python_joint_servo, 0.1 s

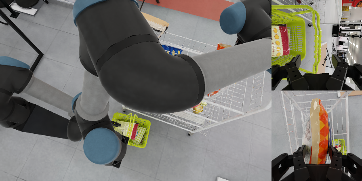R joints -226 -69 88 -110 -96 50, 516 -629 1090, -5 -9 -99, -99 12 4, 49. L joints -272 53 53 -265 -82 -94, 157 -173 350, 11 -93 -35, 5 -35 93, 68. Camera 24 -364 1710, 31 11 -94, 32 -95 0
right.servo_j([-3.949, -1.210, 1.530, -1.924, -1.667, 0.878])
right.gripper.move(0.049)
left.servo_j([-4.739, 0.917, 0.930, -4.620, -1.434, -1.634])
left.gripper.move(0.068)

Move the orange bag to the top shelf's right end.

right.servo_j([-4.021, -1.122, 1.419, -1.931, -1.644, 0.781])
right.gripper.move(0.009)
